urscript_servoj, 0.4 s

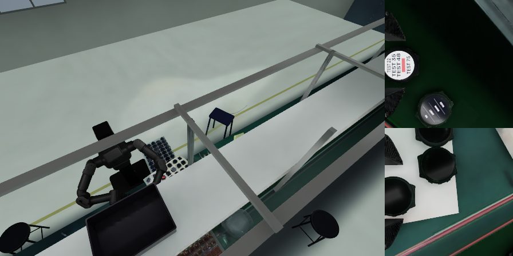R joints -43 -43 70 -119 -61 71 -10, 322 -61 14, 13 31 -94, 92 -40 0, 74. L joints -57 25 -67 -78 58 68 2, 519 80 23, 25 -24 -94, -71 -70 0, 67. Camera 1167 133 2054, -53 34 -78, 54 84 0
servoj([-0.7492, -0.7509, 1.2196, -2.0844, -1.0585, 1.2375, -0.1821]) # right
rq_move(81) # right
servoj([-1.0034, 0.4419, -1.1685, -1.3623, 1.0126, 1.1955, 0.0354]) # left
rq_move(97) # left

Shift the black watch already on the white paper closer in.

servoj([-0.7495, -0.7509, 1.2197, -2.0844, -1.0583, 1.2370, -0.1811]) # right
rq_move(143) # right
